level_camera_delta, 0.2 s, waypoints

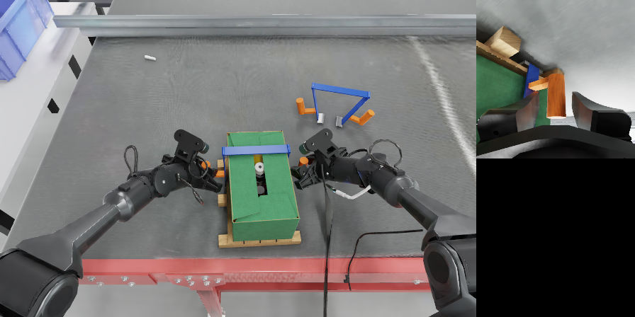R 166 669 442, -46 70 55, -78 -2 -62, 40. L -87 666 430, 39 70 60, -84 1 54, 42. Camera 746, 0 82 57, 100 1 0

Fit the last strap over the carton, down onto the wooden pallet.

R501498499500501501501 L499497499500500500503
